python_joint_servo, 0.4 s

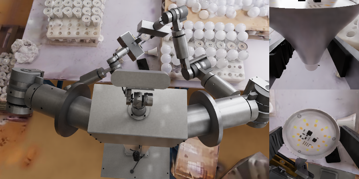R joints 151 -103 -97 -66 1 108 32, 526 -13 257, 27 31 -91, 4 -95 -32, 73. L joints 63 92 -39 -86 22 53 -14, 536 3 217, 75 -56 -34, -66 -64 -40, 42. Camera -249 4 1370, 35 2 -94, 6 -100 0
right.servo_j([2.634, -1.796, -1.696, -1.157, 0.024, 1.893, 0.553])
right.gripper.move(0.073)
left.servo_j([1.096, 1.601, -0.686, -1.509, 0.389, 0.927, -0.248])
left.gripper.move(0.042)

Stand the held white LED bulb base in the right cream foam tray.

right.servo_j([2.633, -1.796, -1.696, -1.156, 0.025, 1.891, 0.553])
right.gripper.move(0.057)
left.servo_j([1.096, 1.601, -0.686, -1.509, 0.389, 0.927, -0.247])
left.gripper.move(0.000)
